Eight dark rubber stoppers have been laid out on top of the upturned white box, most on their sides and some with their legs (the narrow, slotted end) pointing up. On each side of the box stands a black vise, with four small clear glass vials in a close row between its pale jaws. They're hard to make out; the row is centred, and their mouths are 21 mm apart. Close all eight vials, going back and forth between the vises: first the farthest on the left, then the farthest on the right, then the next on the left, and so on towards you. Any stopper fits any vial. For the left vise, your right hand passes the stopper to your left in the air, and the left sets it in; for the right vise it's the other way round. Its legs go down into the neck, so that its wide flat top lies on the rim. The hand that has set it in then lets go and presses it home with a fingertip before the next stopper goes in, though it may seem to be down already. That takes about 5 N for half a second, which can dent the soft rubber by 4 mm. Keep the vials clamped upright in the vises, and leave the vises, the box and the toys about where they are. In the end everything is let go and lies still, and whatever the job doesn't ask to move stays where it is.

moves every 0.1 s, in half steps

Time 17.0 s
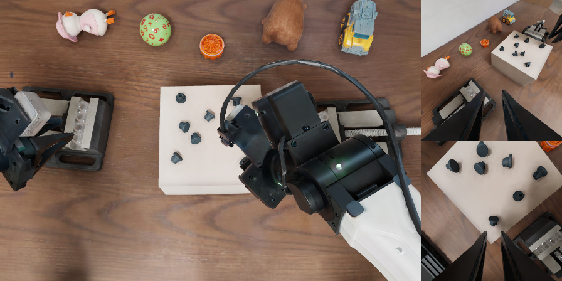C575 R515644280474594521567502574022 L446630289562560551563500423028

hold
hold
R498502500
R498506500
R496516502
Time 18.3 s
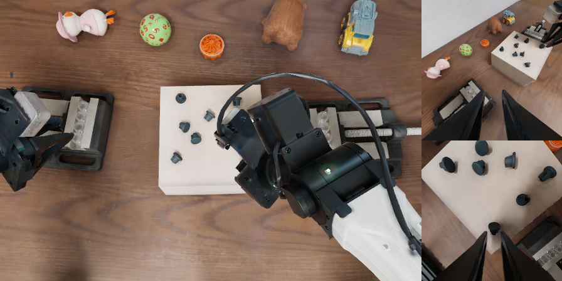C575 R514649281473593524567501575022 L446629289562560551563501423028

R502520500494500498500
R502518500494500498500
R502518500494500496500
R502514500
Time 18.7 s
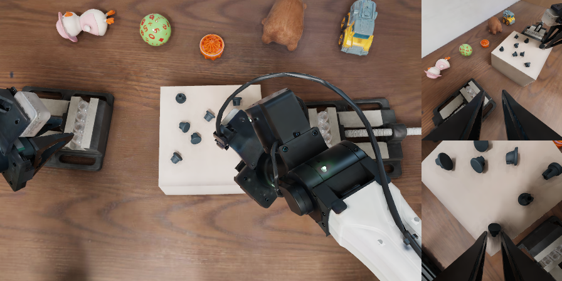C575 R514650281474594522567501575022 L446629289562560551563501423028

R502508500
hold
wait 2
R500500500500500500495
R500500500500500500495
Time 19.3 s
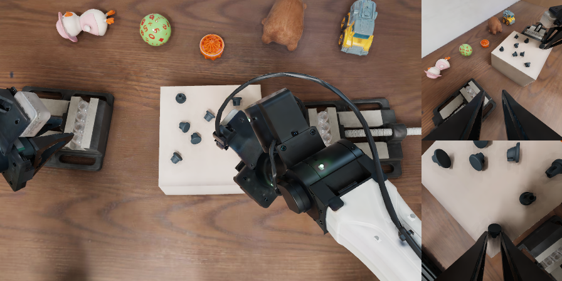C575 R514651281474594521567502575019 L446629289562560551563501423028

R500500500500500500494
R500500500500500500494
R500500500500500500494
R500500500500502500495
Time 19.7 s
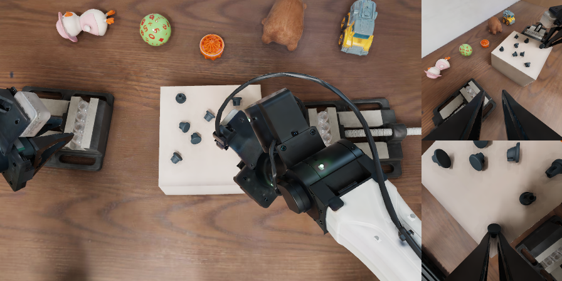C575 R514651281474594521567502575011 L446629289562560551563501423028

R500500500500500500495
R500500500500500500495
R500500500500500500495
R500500500500500500495
R500500500500500500507
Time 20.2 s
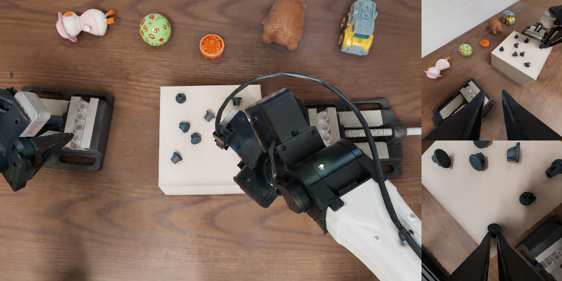C575 R514651281474594521567502575010 L446629289562560551563501423028

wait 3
R500492500
R500484500
R500464502 L506502500
R498444504 L514500501502504500500
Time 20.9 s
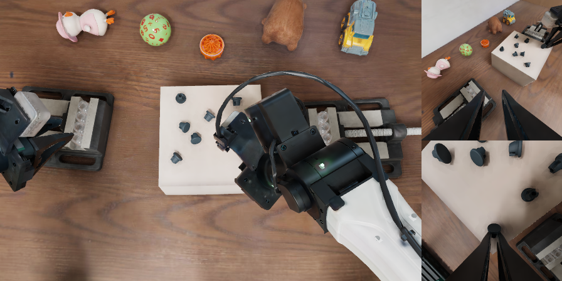C575 R515650279476595518567503574010 L446629289562560551563501423028

R487436517504486508500 L540502502506512500500
R477434529505474514500 L566502503510520500500
R464444538507446526500 L604506501512530497500
R454458542504424536500 L626516498510536492500
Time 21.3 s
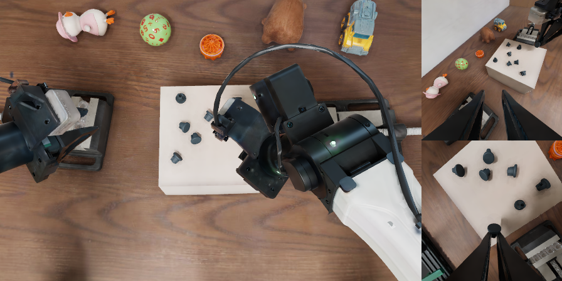C575 R513644283469594515556506582010 L459626291568555548551512415028

R440460547514400553500 L638522494506540490500
R428454549523386567500 L640526492503540488500
R424446545537390576500 L626536494497536488500
R424440541546398582500 L610542493492530490500
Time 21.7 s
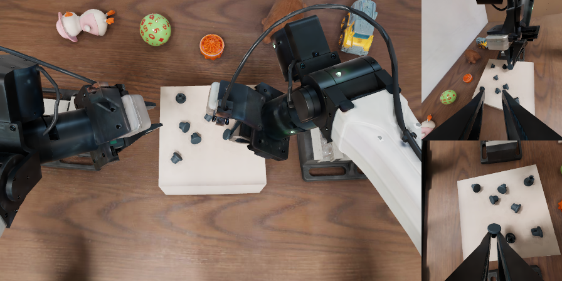C575 R505643292442582497510510599010 L482625292581547536529521407028

R437440527547420574500 L582544496490520492500
R449442524543440564500 L562542497488512493500
R465448516532462545500 L534538498488506495500
R475454513523476533500 L518536495486502499500
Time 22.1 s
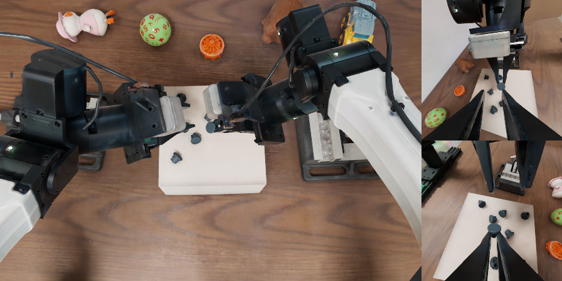C575 R499639293426566489481494598010 L492628293585544530522521405028

R485462511515488523500 L508532494488500499500
R491468512509494516500 L504530496490500500500
R493472514507496512500 L502530496490500500500
R495474512505498512500 L502530496490500502500
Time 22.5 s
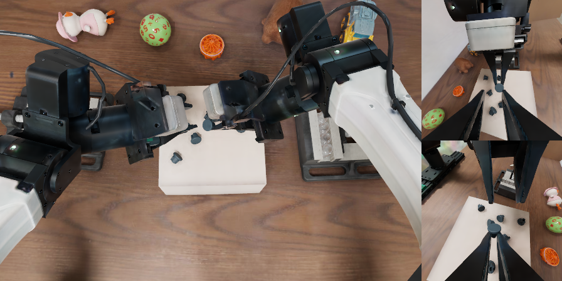C575 R498637294422562489478489597010 L492628293585544529522520405028

R496480510504498508500 L502530496492500502500
R498488504 L502528496492500502500
R498494502 L500524494492500500500
L498518494494500500500
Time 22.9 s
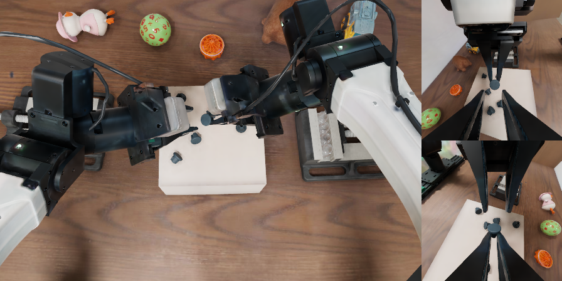C575 R497635295420560490477487596010 L493631293585545528522517404028

L500510496
hold
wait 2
L502500500
L504500500
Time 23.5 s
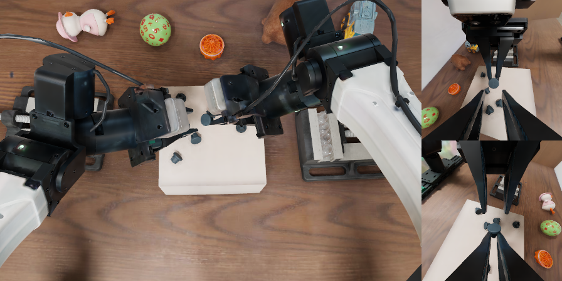C575 R497635295420560490477487596010 L493632292585546528523516404028

L512502501
L518504503
L520510505
L518514507
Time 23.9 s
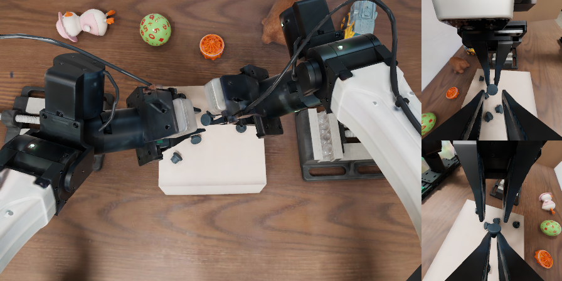C575 R497635295420560490477487596010 L496632293586544526521516404028

L512512507
L506510506
L500506506
L498504506
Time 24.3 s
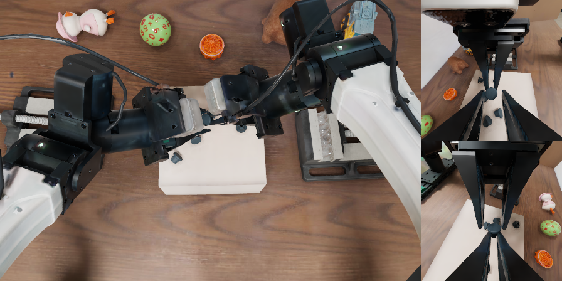C575 R497635295420560490477487596010 L497633293586544526521516403028

L498504506
L498504506
L498504506
L498502504
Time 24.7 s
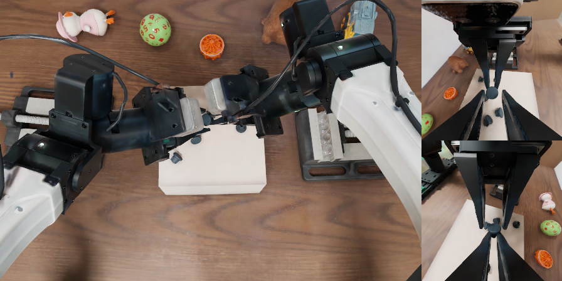C575 R497635295421560490477487596010 L497633293585545527522516404028

hold
hold
hold
L500498500498500500495
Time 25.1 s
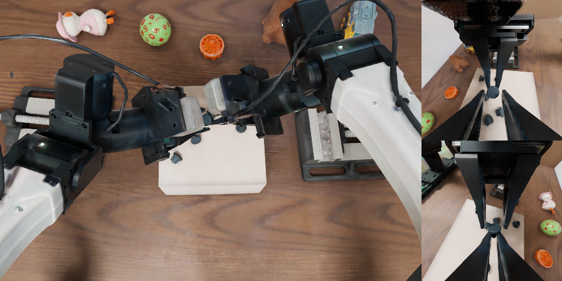C575 R497635295421560490477487597010 L497634293585546527522516404026

L500498500498502500495
L502498500500502500494
L502498500500502500494
L500494500500502500494
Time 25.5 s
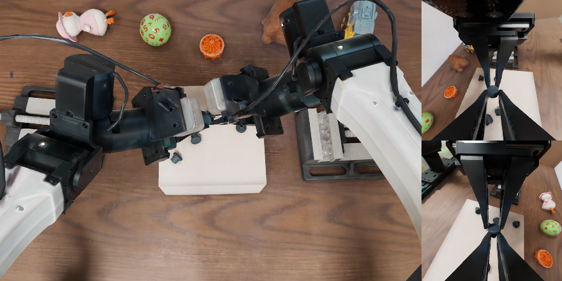C575 R497635295421560490477487597010 L497634293585546527522515404018

L502494500500502500494
L502494502502502500494
L502492502502500500494
L502492502502500500495
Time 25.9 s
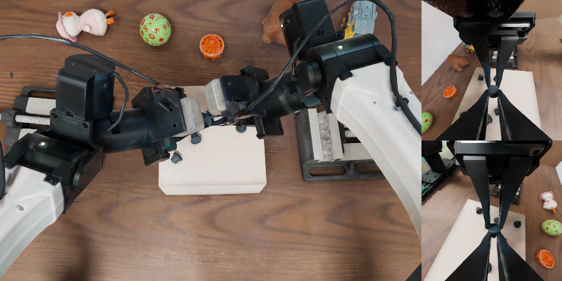C575 R497635295421560489477488597010 L497634293584546527522515404015

L502494502502500500495
L502494502502500500507
L502494502
L502494502
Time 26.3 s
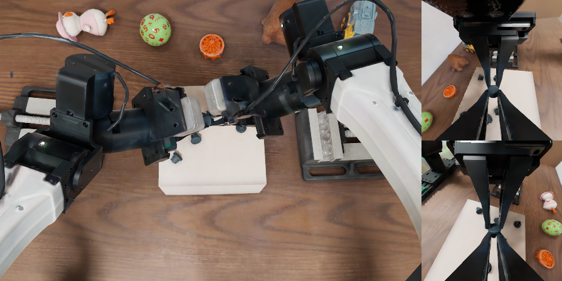C575 R497635295421560489477488597010 L497634293584547527522515404015

L502494502
L502494502
L502494502
L502494502
L500494502
L500494502
L500494502
L500496502
L500496502
L500496502
L500496500
L500496500
L500496500
L502496500
R500500500500500500514 L500496500
R500500500500500500512
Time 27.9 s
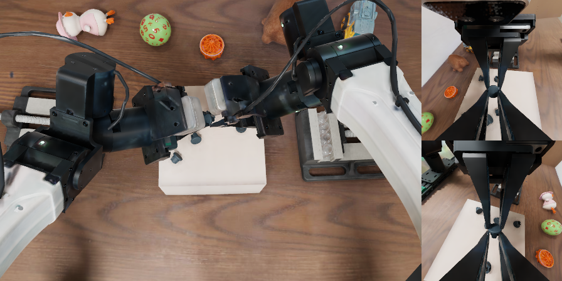C575 R497635295421560489478487597019 L497633294584546527522515404015

R500500500500500500506
L498506498
L498508498
L498508498
L498508498
L498508498
R504500500 L494506496
R508500502 L492504496
R530500503500506502500 L476500497494494502500
R550500504498512500500 L462498496490486506500
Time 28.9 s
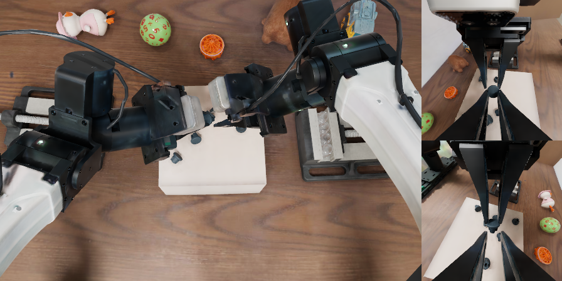C575 R500635297421560492480487597022 L496633293584547527523514404015

R578496493494528500500 L431502511477466511500
R597490478492540500500 L407506526469448517500
R619474471490558500506 L380516547459424522500
R634466468486572499506 L361516562455408526500
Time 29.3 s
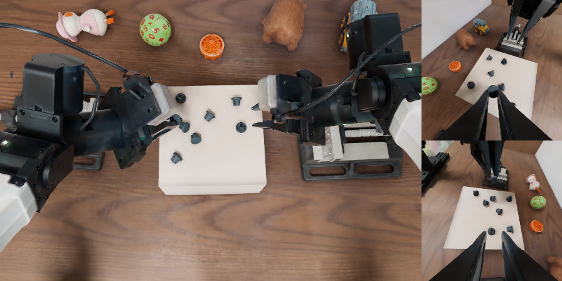C575 R517634296421560510504488599026 L482636295571561535546498411015

R644472464480582501500 L347518569453396530500
R644480464476586503500 L339522571453388532500
R630488466476578505500 L339532571455388532500
R613492469478570507500 L339544565455388532500
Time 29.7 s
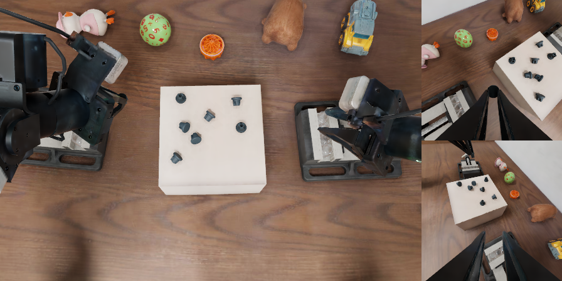C575 R542628293432561540547495588027 L460638305538580546584490447015

R579498475482552507500 L356558552465404528500
R555504478486538507500 L372564540473418525500
R525508481490522506500 L405570522481442519500
R511510484492512504500 L429570515489460514500
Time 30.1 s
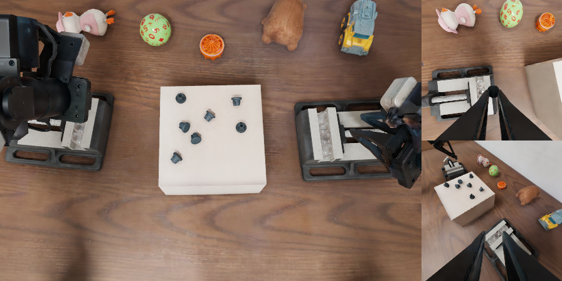C575 R551627292439562549563500578027 L445647311513589544598495481015

R501508486496506502500 L454554508494476510500
R501508488 L466556489490484508500
R499508488 L477554483488490505500
R499506488 L481546483488490503500
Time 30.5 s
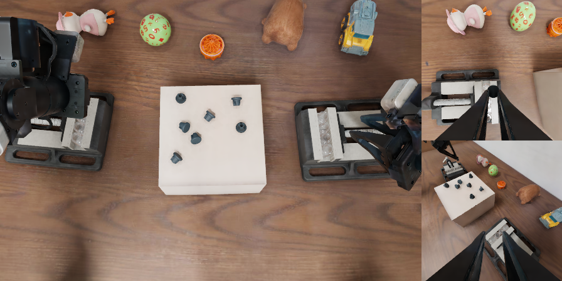C575 R551628291439562550564502577027 L442650313509588546599497486015

R500504490 L481542483488492503500
R500504494 L481538483488492503500
R500504496 L483536483488492503500
L483536483490492504500
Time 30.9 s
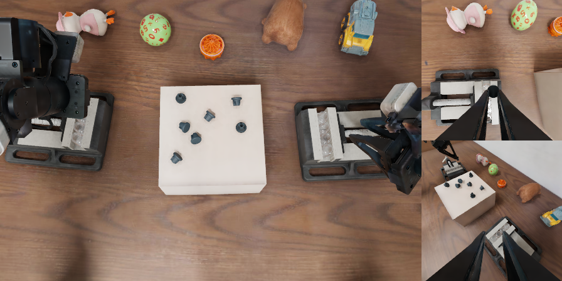C575 R551628290439562550565502576027 L442651313509588546599497486015

L483534483490492504500
L485528485490494504500
L490516492494496502500
L496508496
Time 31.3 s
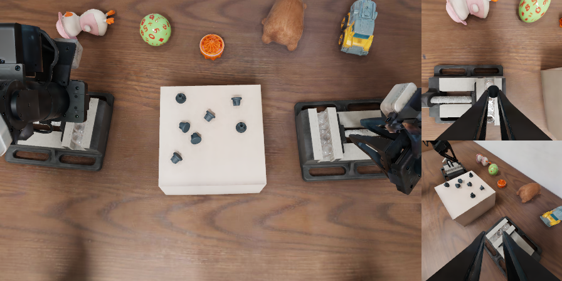C575 R551628290439562550565502576027 L440655312507590543599498489015

L498504496
L500502496
L500502496
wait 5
L498504500
L496508500500498500500
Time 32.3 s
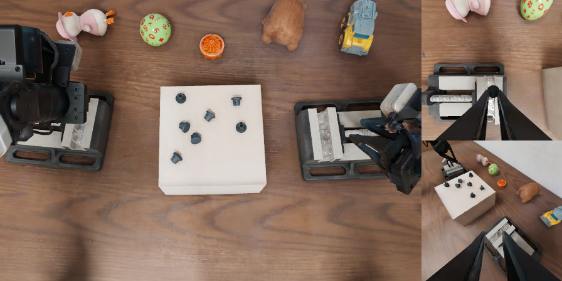C575 R551628290439562550565502576027 L439655311506591542599498490015

L494514498
L494516502
L494516504
L496510506
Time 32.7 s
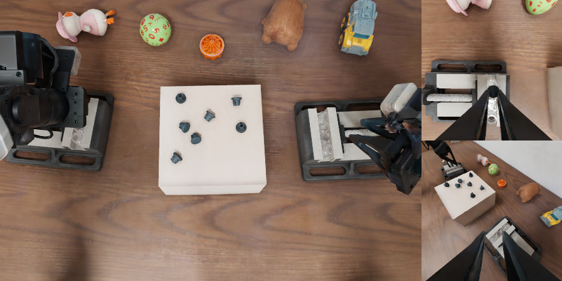C575 R551628290439562550565502576027 L438658310506591541600498491015

L498504506
L500500506
L500498508
L502498508
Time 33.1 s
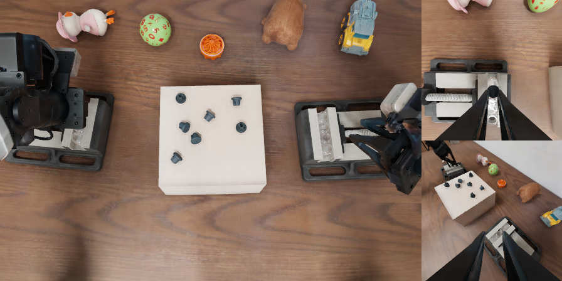C575 R551628290439562550565502576027 L438659310506591541600498491015

L502498508
L502500506
hold
L502504500
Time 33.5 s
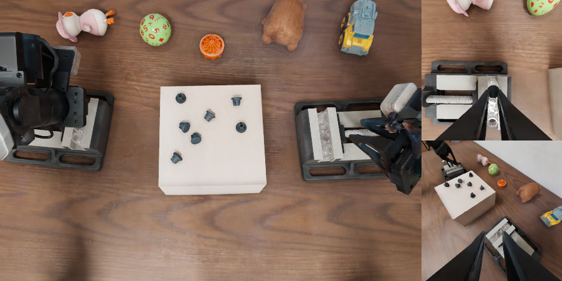C575 R551628290439562550565502576027 L438659311506591542600498491015

L500508500
L500510500
L500510498
L500508498
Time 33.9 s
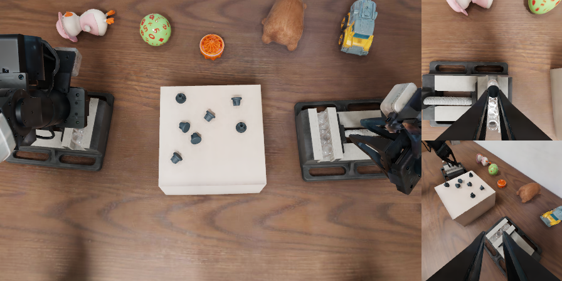C575 R551628290439562550565502576027 L438660311506591542600498491015

L500504500
hold
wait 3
L500502500
L500504500
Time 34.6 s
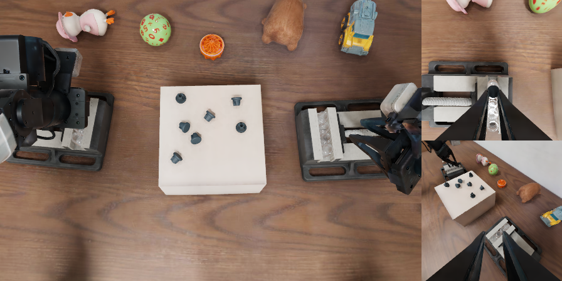C575 R551628290439562550565502576027 L438661311506591542600498491015

L500506498
L500508498
L500506498500500500514
L500504498500498500513
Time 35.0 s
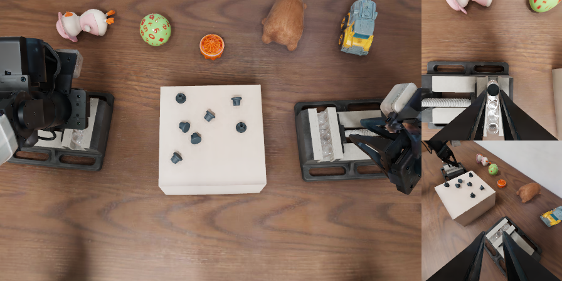C575 R551628290439562550565502576027 L438661311506591542600498491024

L500502498500500500506
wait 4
L500498500
L500490500496500502500
L500484500492500502500
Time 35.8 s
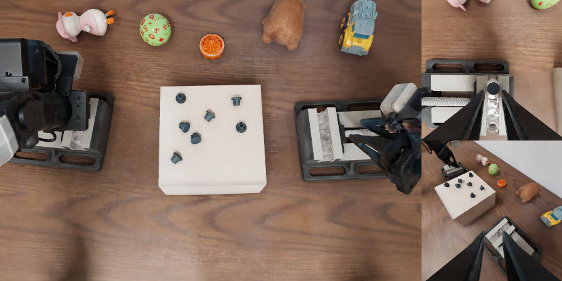C575 R551628290439562550565502576027 L438662309506592539600497491028

L502480504478500503500
L503470522470502507500
L504470534462502510500
L504474534457504512500
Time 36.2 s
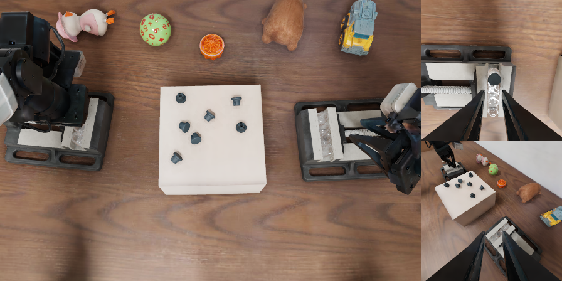C575 R551628290439562550565502576027 L437661307504599513600497492028

L504480534469504511500
L503482532484504507500
L503482524496502506500
L503482520
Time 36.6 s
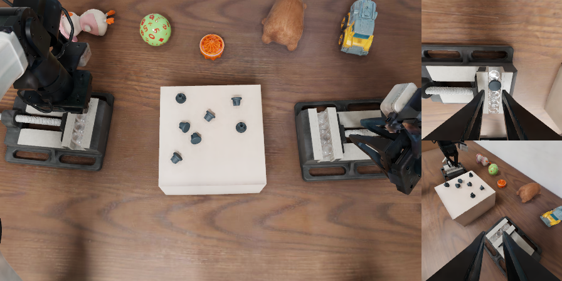C575 R551628290439562550565502576027 L437661309501600500600499492028

L505482516504502504500
L505484514
L505484516
L505484516
